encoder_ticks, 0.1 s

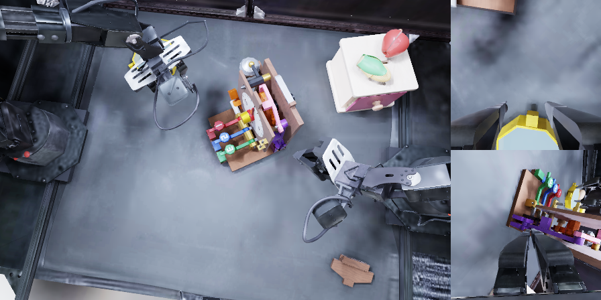R joints 13 -23 60 -65 26 5, 17 -148 116, 26 67 -70, 36 60 71, 0. L joints 31 2 32 -2 46 80, 180 162 68, 4 -16 -99, -65 74 -15, 43. Camera -128 -18 718, 23 4 -97, 13 -99 -1
2197,1792,2725,1307,2345,2102,0,2401,2072,2412,2021,2570,2961,43

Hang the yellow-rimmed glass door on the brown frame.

2197,1792,2725,1307,2345,2102,0,2427,2098,2373,2034,2641,2994,44
